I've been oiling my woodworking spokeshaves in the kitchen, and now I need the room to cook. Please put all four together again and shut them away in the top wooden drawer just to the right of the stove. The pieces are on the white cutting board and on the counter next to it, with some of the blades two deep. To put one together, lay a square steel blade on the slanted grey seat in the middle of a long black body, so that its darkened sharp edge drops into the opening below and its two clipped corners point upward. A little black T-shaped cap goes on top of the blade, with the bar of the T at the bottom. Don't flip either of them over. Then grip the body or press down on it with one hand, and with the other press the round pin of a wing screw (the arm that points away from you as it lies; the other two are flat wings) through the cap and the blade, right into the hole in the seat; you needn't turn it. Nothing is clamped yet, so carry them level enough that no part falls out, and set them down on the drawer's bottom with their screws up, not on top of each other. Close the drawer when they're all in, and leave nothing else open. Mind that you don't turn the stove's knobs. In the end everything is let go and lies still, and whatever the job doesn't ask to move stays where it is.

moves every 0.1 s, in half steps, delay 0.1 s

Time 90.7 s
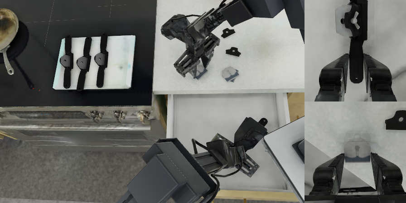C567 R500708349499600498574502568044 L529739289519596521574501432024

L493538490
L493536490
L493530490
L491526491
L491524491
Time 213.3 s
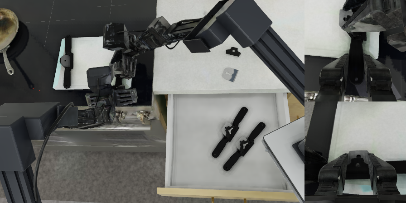C567 R429702355423564495495503600034 L438707343495569572600501506024

hold
L499502497
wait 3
R532472506502504496500
R563442512502506492500
R573436532504518486500
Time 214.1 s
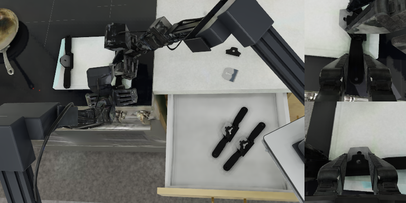C567 R434701354425566496497503600035 L438707343495569572600501506024

R572452544507528481500
R568476543508532477500
R565484541508534477500
R565486541510534478500
R565484546514536480500
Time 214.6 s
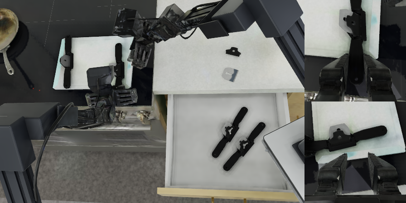C567 R448696364438577516522498598035 L438707343495569572600501506024

R568486547517536483500
R570486548517536486500
R573488552518538491500
R575488552519540493500
R567490545517534492500
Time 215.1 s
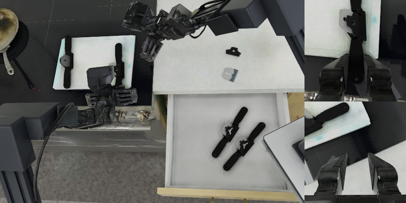C567 R463696374454580540547484587035 L438707343495569572600501506024

R552488535517524501500
R552490535521522503500
R541490530519512502500
R549490538521514503500
R558492540522520506500
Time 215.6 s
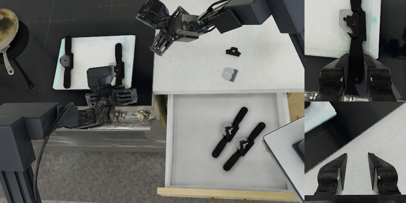C567 R473696382462574556563476574035 L438707343495569572600501506024

R552494535518520504500
R556502535516520508500
R565510537516522512500
R556512531515518509500
R562514533515516511500
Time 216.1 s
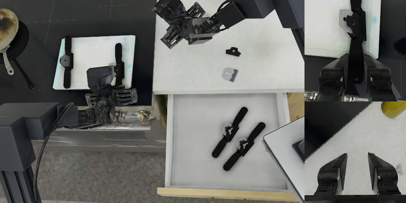C567 R485695391468563571576473559035 L438707343495569572600501506024

R564516534516518518500
R555516528513514515500
R561518530511514518500
R563520531513514524500
R550518521509510518500
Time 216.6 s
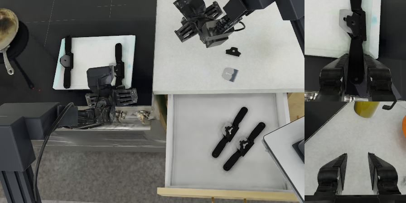C567 R496697399468550581587481546035 L438707343495569572600501506024

R552518522510508520500
R545516521509506524500
R543518518508506521500
R535524514507504514500
R519530507504502511500
